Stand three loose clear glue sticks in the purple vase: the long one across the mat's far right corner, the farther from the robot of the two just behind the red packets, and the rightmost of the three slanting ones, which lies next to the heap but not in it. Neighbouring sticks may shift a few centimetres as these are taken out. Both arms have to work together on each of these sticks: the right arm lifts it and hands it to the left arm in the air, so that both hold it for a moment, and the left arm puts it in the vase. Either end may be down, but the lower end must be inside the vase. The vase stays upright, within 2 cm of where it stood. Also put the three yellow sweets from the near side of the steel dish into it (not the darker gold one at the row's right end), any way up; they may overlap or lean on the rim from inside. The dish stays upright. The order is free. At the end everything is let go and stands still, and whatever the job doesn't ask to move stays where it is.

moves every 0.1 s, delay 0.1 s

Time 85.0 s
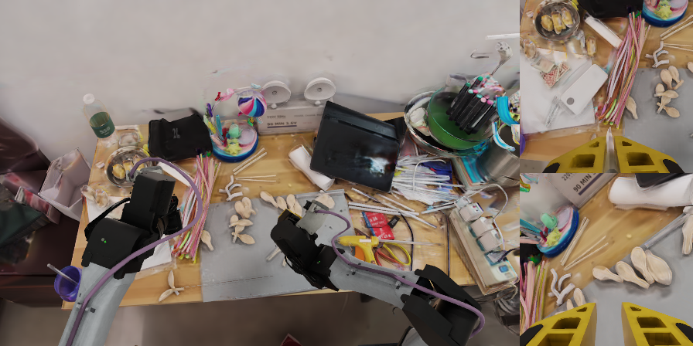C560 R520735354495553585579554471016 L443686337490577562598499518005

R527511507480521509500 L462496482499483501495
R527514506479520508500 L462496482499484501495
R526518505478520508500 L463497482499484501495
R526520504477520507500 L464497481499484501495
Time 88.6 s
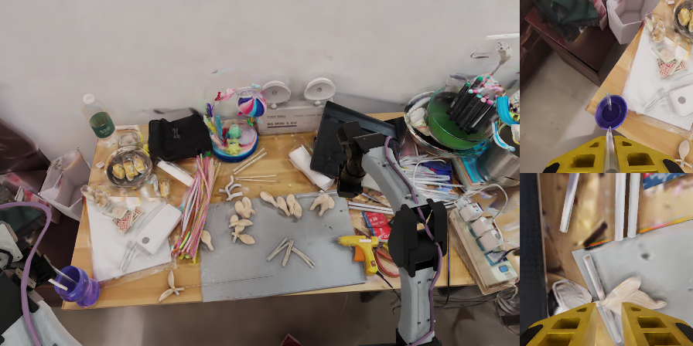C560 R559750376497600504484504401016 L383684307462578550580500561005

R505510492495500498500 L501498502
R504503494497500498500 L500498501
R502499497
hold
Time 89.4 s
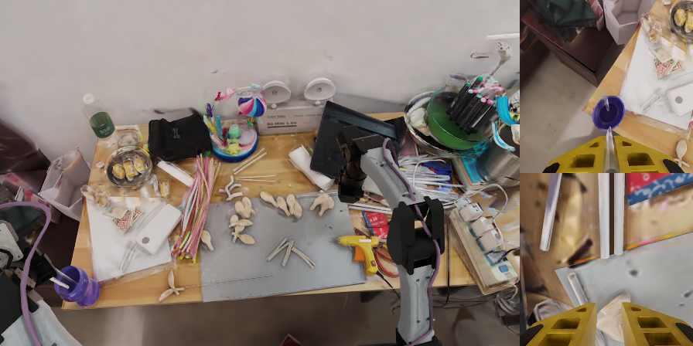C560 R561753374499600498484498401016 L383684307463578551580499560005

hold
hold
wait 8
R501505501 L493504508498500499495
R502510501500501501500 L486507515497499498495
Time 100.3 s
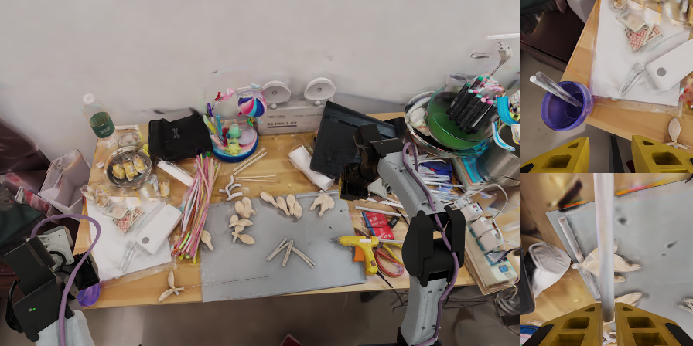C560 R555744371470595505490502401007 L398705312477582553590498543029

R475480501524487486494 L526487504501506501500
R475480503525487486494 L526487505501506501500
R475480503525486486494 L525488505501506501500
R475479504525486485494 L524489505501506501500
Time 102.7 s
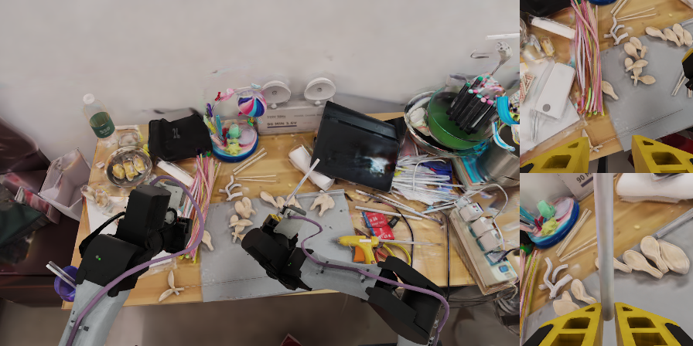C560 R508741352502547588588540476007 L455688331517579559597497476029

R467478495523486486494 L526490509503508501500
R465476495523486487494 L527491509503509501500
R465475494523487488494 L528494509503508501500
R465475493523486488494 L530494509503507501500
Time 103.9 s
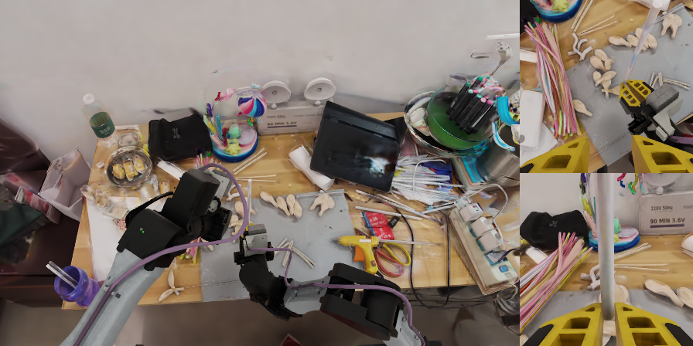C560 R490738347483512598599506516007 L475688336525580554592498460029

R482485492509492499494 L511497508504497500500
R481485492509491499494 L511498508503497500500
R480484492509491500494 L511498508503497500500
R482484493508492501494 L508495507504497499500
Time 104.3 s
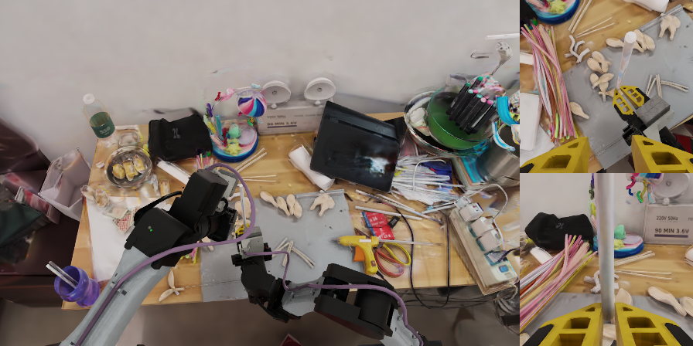C560 R488738346481507598598499520007 L478689337525580554592498460029

R484484493506493502494 L505493506505497499500
R486483494505494504494 L503492505505497499500
R488483494504495505494 L503493505504498499500
R488484495504495505494 L503493505504498499500
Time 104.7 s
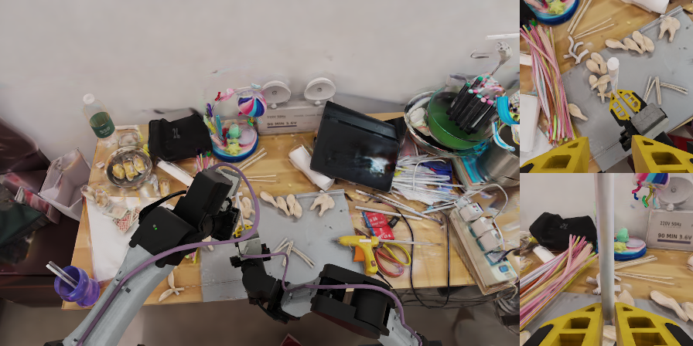C560 R487738346479505598598496521007 L479689337525580554592499461029

R488484495504495505494 L503493504504498499500
R489486495503496505494 L502494504504498499500
R492489497502497504494 L501496503
R496491500501499503494 L500497502
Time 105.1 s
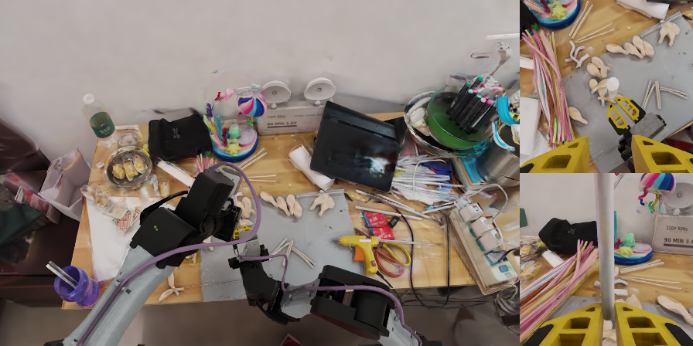C560 R485736344475503597597498525007 L480688338524579557592499462029

R498493501
R499495501
R500496501
R501497501
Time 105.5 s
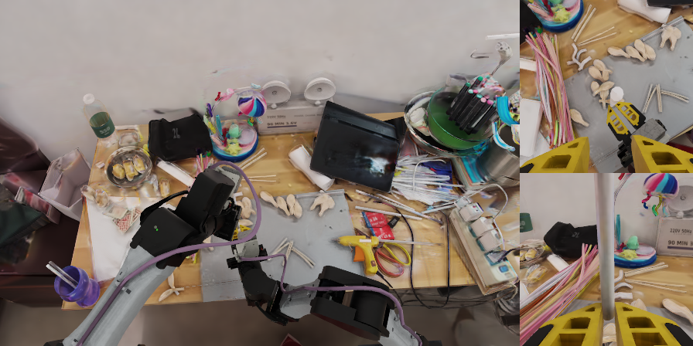C560 R484735344474502597597499526007 L479688339524578558593499463029

R501498501
R501498501
R501498501
R501498501
R501498501
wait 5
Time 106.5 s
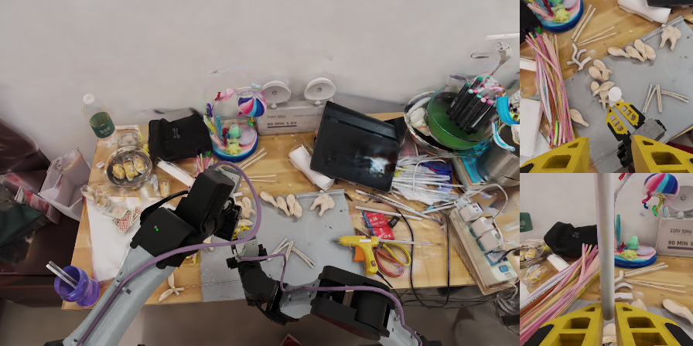C560 R484735344474502597597499526007 L479688339524578558593499463029

hold
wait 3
L504502506
L507504512
L509505516
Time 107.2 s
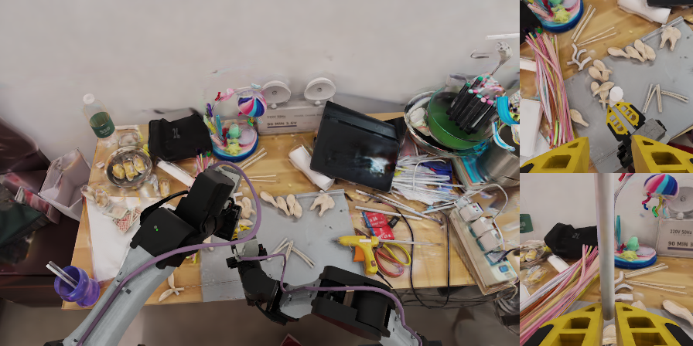C560 R484734344474502597597499526007 L480687339524578558593499463029

L511509518
L510510517
L508509515
L507507514
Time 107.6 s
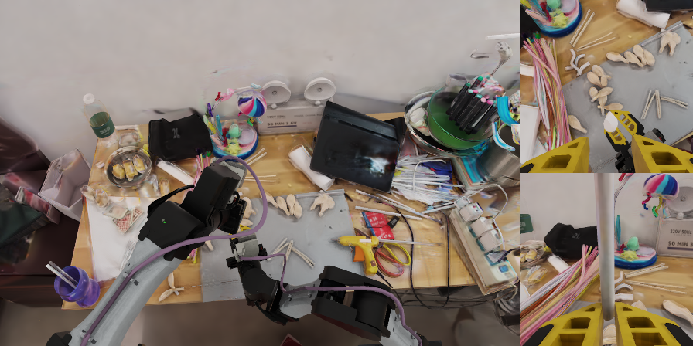C560 R484734344474502597597499526007 L482688342524578558593499463029

L507507514
L507507514
L506508513
L504508510
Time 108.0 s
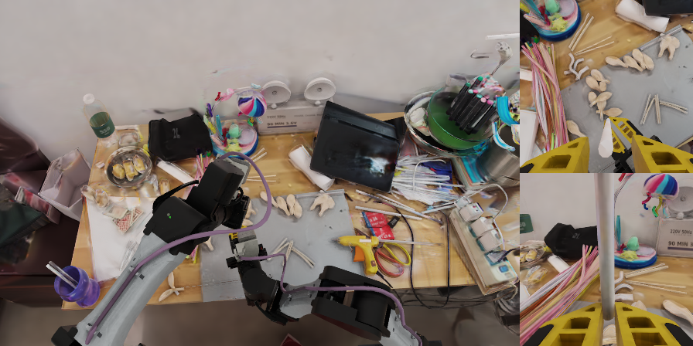C560 R484734344474502597597499526007 L484688345524577559593499463029

L503507508
L502506507
L502506507
L501507507
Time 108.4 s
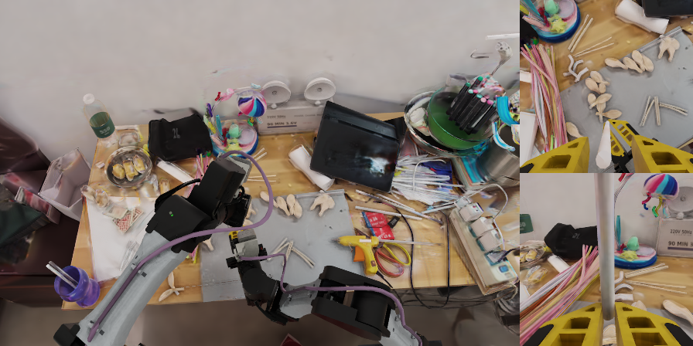C560 R484734344474502597597499526007 L484689345525577559593499463029

L501508507
L501507505
L501505503
L501502501
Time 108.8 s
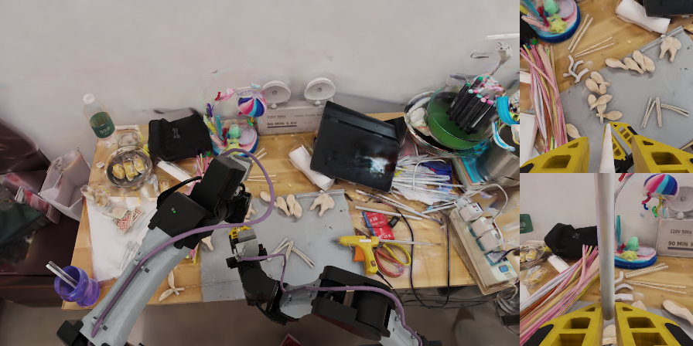C560 R484734344474502597597499526007 L485690347524578558593499462029

hold
hold
L499501500500500500471
L499501500500500500471
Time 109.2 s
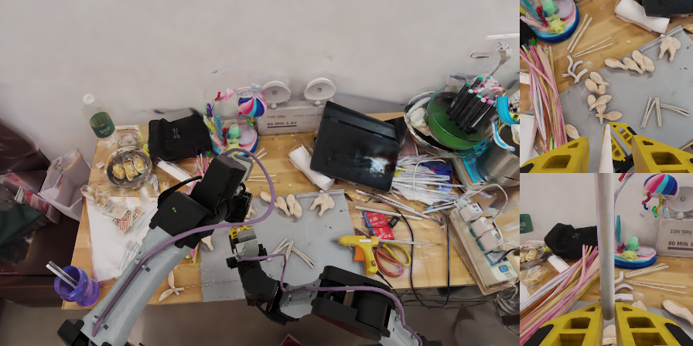C560 R484734344474502597597499526007 L485690347525578558592499462021

L499501500500500500487
L500501499500500499494
L500501499500500499494
L500501499500500499494
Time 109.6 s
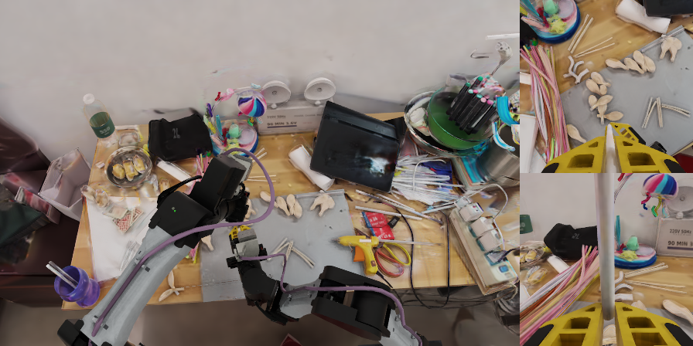C560 R484734344475502597597500525007 L485690347524578558592500462006

hold
hold
hold
hold
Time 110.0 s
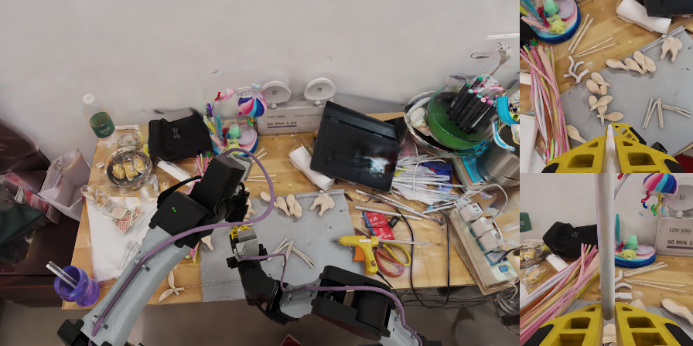C560 R484734345475502597597499525007 L484691347524578558593499462006

hold
R500499500501500500518
R500499500501500501518
R500499499501500500514
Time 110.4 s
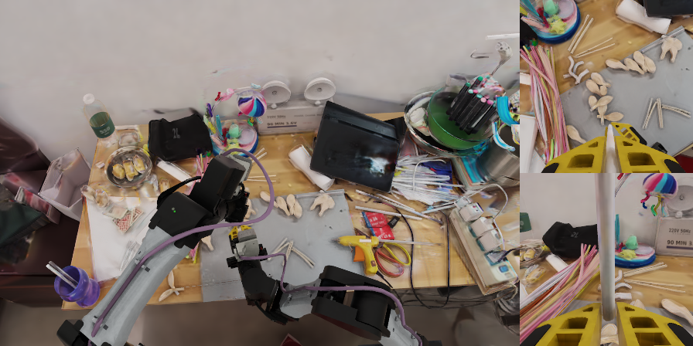C560 R484734345475502597597499525016 L485691347525577558592499462006

hold
R500503499 L500498499
R500504500 L499498499
R502504492 L494487498500498500494
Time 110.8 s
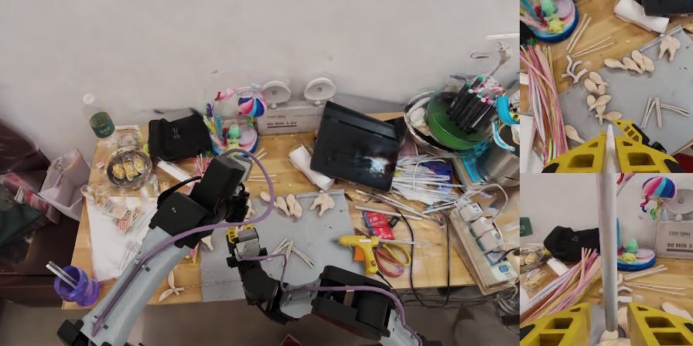C560 R484733345475500597597500525023 L485691347525578558592499461006

R504504485 L488476497500495500494
R506504480 L475475493500490500494
R508502478 L462485491499484501494
R509498482 L455501490497482504494
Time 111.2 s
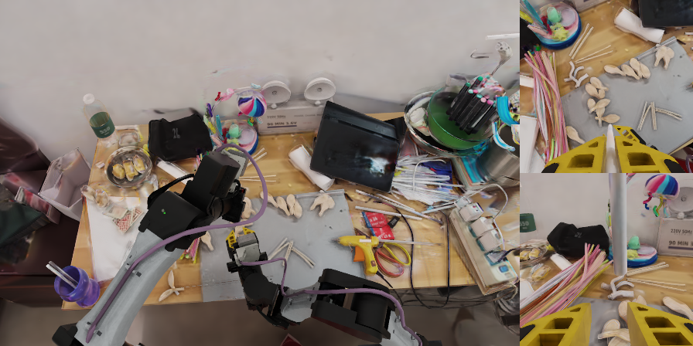C560 R484735341473501596596499527023 L482683346526575561594496465006

R512496485 L451502488497480504494
R515497486 L450501487497480504494
R516498487 L452502489498480504494
R517498488 L450502488497479504494
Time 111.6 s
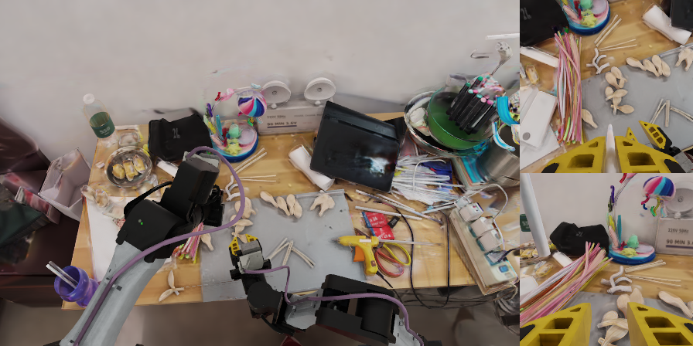C560 R486734337473501596596499527023 L469682342515576563598496482006

R518496490 L449503487497479504494
R518497491 L452502488497480504494
R518496493 L451503487497480504494
R519497493 L450502486497480504494
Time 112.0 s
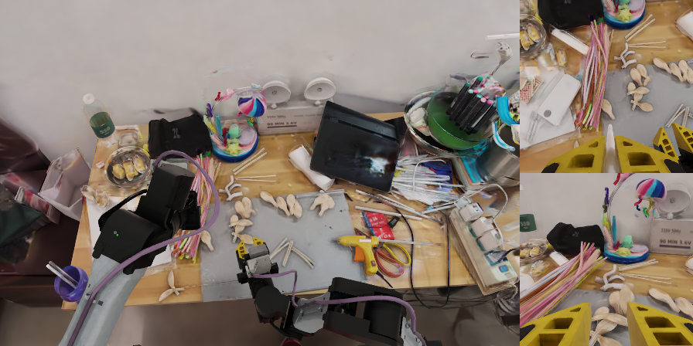C560 R491732334474501596596499526023 L456681339503576564600496501006

R518498494 L452503487497480504494
R519498495 L452503486497480504494
R519498496 L451503485496480504494
R519498497 L453503486496481504494
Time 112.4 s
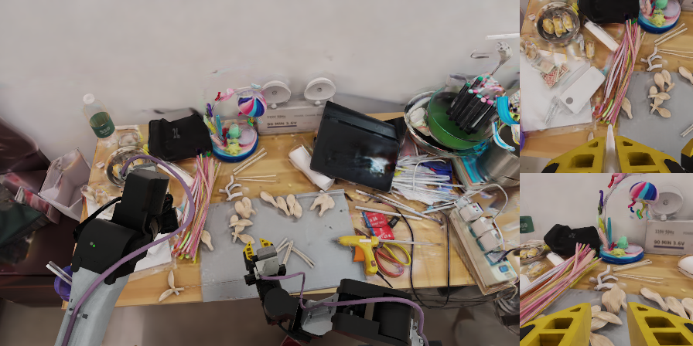C560 R495731333474501596596499526023 L442679335491577564598495520006

R520497498 L453502484496481504494
R520497498 L453502483496481503494
R519499498 L455502483496481503494
R519499499 L454502482496481503494
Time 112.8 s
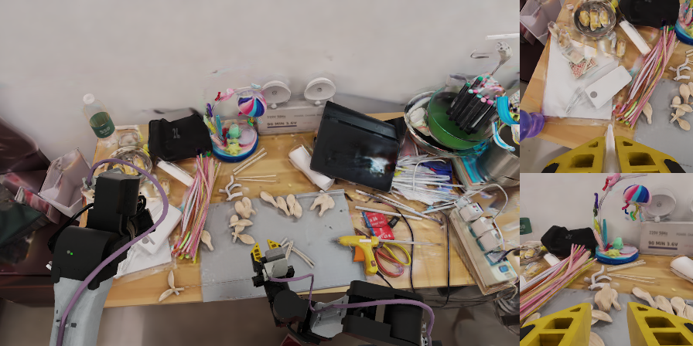C560 R500729331474501596596500526023 L428679331479577560592496538006

R520500499 L455502481496481503494
R519500499 L457502482496482503494
R518499499 L458503480496488503494
R518499499 L458503479496493503494
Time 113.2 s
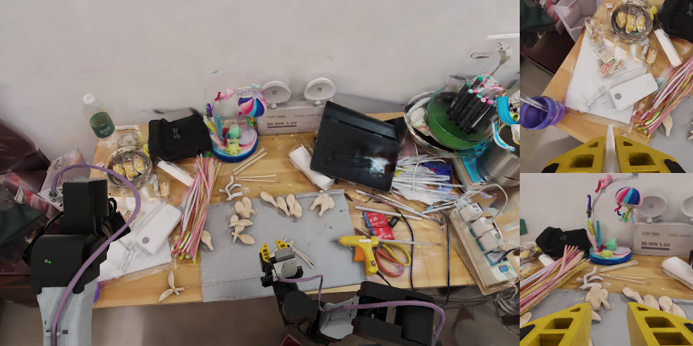C560 R505728331474501597597500526023 L416678327469577555584496554006

R518500499 L458504477496497503494
R518500499 L462503480497502502494
R518500499 L465504483497505501494
R517501499 L468504486497507501494
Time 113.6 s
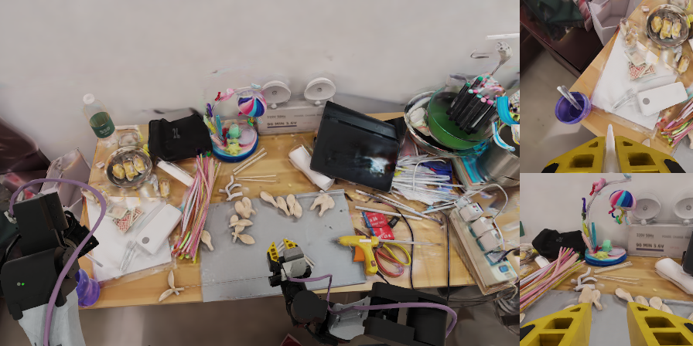C560 R510727331475500597597500525023 L399678316460578549576498565006

R514502499 L479504494498509501494
R511503499 L484503496498510501494
R510504499 L486502497499509501494
R511504499 L484502496499507501494
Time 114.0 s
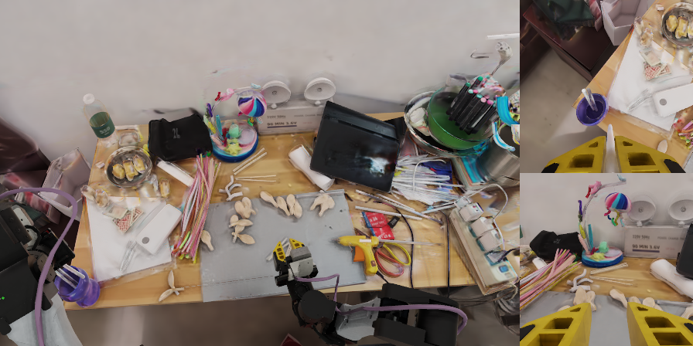C560 R513725331475500597597501525023 L391679311461578548576499565006

R510504499 L486502497499506501494
R509505499 L489503499499506500494
R508505500 L491503500499506500494
R508506500 L491503501499505500494
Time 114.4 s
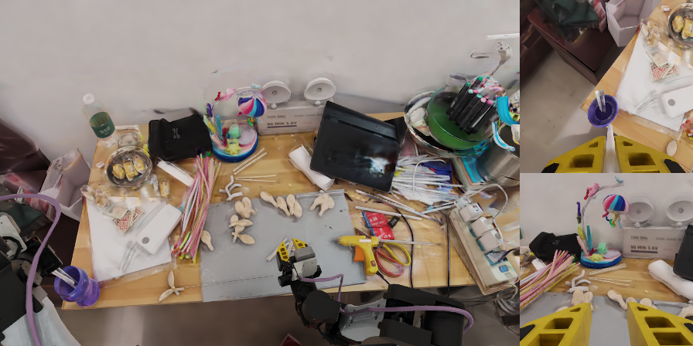C560 R515725330474500597597501526023 L386679308461578549577499564006

R508506500 L491504501499505500494
R507506499 L490504501499504500494
R507506499 L489504501499504499494
R506506500 L492505503499504499494
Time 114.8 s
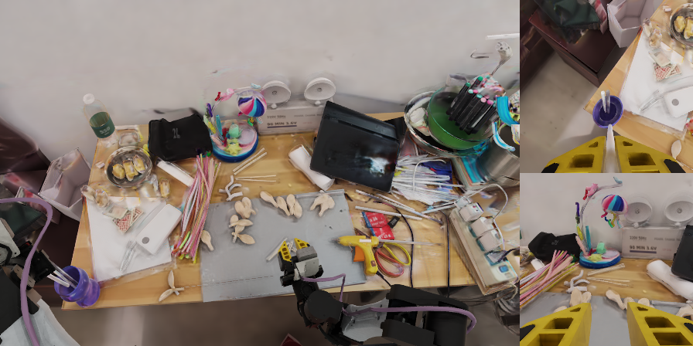C560 R516725330474499597597501526023 L384679307461578550578499563006

R506506500 L495504505499503499494
R505507500 L497503506499503500494
R505507500 L497503505499503500494
R505507500 L497503504
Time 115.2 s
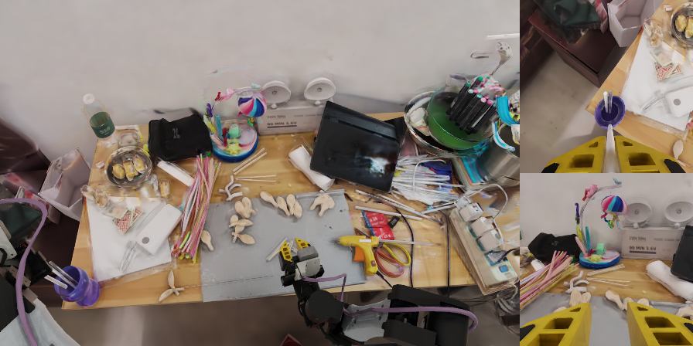C560 R516724330474499597597502526023 L383679306461578550578499562006

R505507500 L497503504
R504506500 L498503504
R501504500 L498503503
R500503500 L499501502
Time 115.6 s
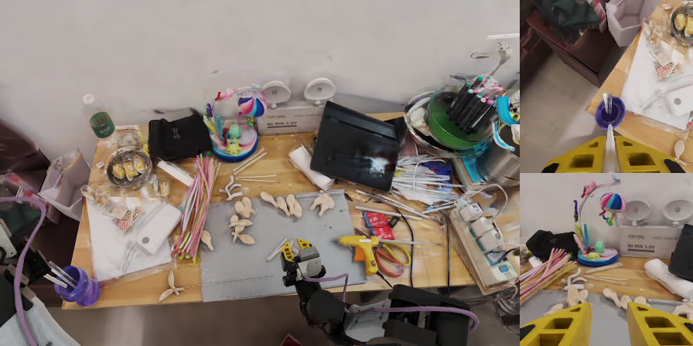C560 R518725331474500597597500526023 L383680307462578550579499561006

R500502500
hold
hold
hold
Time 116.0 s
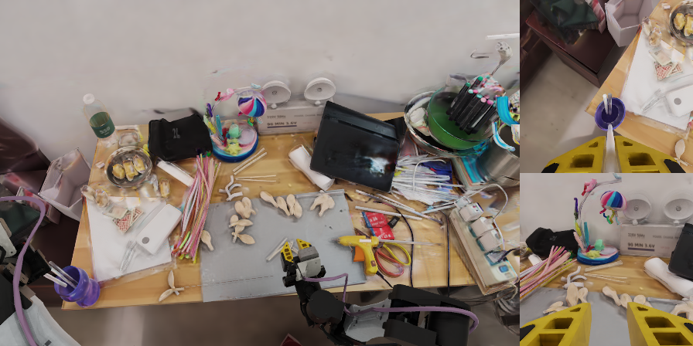C560 R517726330474501597597499526023 L382680308463578550580500560006

hold
L495504509498500498494
L491507518497500497494
L486510524495499497494
L486510525496498498494
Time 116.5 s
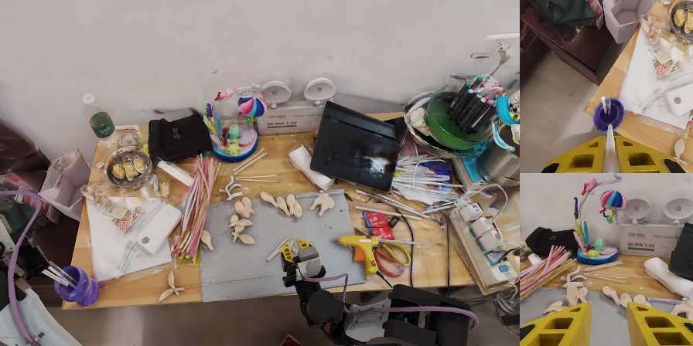C560 R517726330474501597597499526023 L381683311467581548581498559006

L489516515498497500494
L492523506500496502494
L496532500500496502494
L498533498501497503494
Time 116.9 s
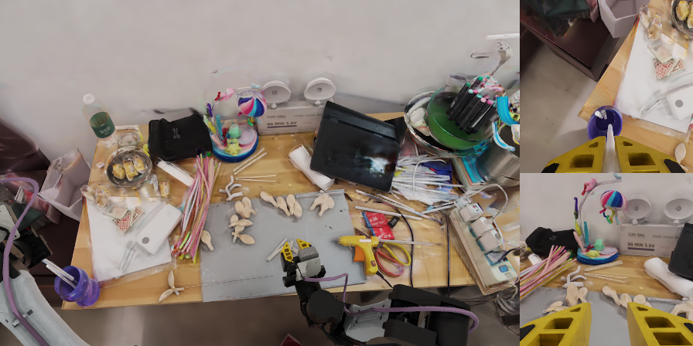C560 R517726330474501597597499526023 L378692316471584545581497558006

L497529499503497505494
L496528499504497505494
L496526499504497505494
L496522500503497505494
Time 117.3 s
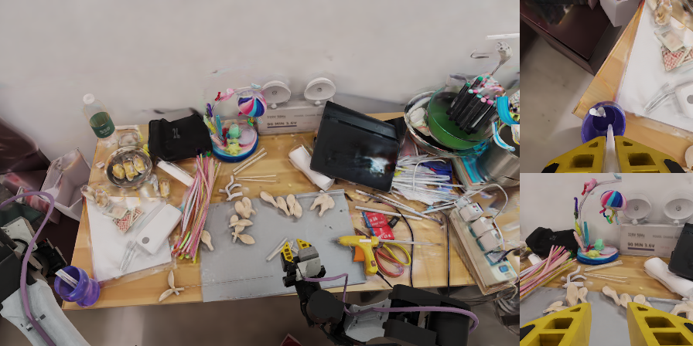C560 R517726330474501597597499526023 L379704315471585544581497558006

L495516500503497505494
L495506501503497505494
L496504500503497504494
L497504499503497504494
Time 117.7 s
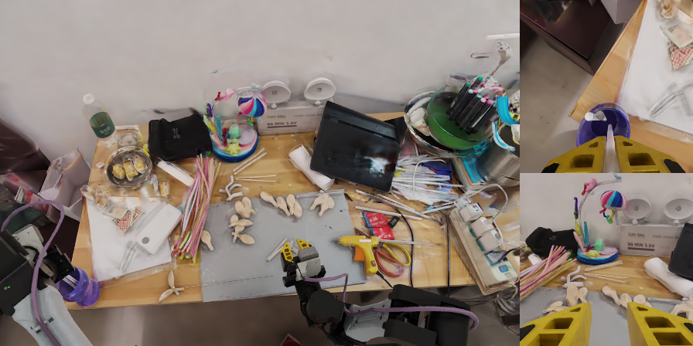C560 R517726330474501597597499526023 L379713315470584545581498558006

L499507497502497503494
L499506497501497502494
L498504498501497502494
L498503498501497502494
